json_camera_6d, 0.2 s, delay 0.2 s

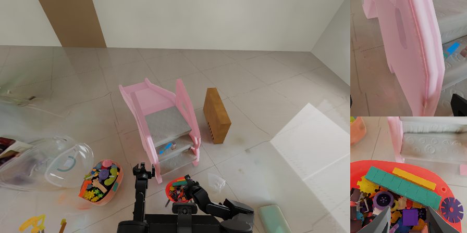R 68 437 1018, -40 4 91, 83 -40 39, 37. L -210 346 1139, -3 -46 89, 100 2 4, 99. Camera 1550, 1 -67 -75
{"right": {"position": [0.068, 0.437, 1.018], "rotation": [-0.377, -0.917, -0.127, 0.833, -0.396, 0.387], "gripper": 0.037}, "left": {"position": [-0.210, 0.346, 1.139], "rotation": [0.036, -0.889, -0.456, 0.999, 0.019, 0.042], "gripper": 0.099}}

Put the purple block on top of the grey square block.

{"right": {"position": [0.071, 0.443, 1.021], "rotation": [-0.384, -0.916, -0.118, 0.834, -0.399, 0.381], "gripper": 0.037}, "left": {"position": [-0.210, 0.346, 1.139], "rotation": [0.036, -0.889, -0.456, 0.999, 0.019, 0.042], "gripper": 0.099}}
